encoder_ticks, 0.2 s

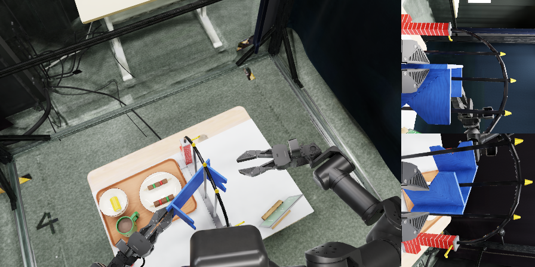R joints -26 -61 47 -89 -50 -14 66, 414 -130 236, -1 97 -25, 100 1 0, 36. L joints 39 60 -20 -112 28 -43 -6, 283 144 219, 70 -71 1, -71 -70 2, 7. Camera 17 39 1359, 44 -3 -90, -11 -99 -2
1755,1352,2583,1032,1474,1885,2793,36,2497,2729,1819,779,2368,1554,1985,7

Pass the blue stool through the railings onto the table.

1755,1352,2583,1032,1474,1885,2793,36,2391,2754,1796,838,2475,1565,1824,0
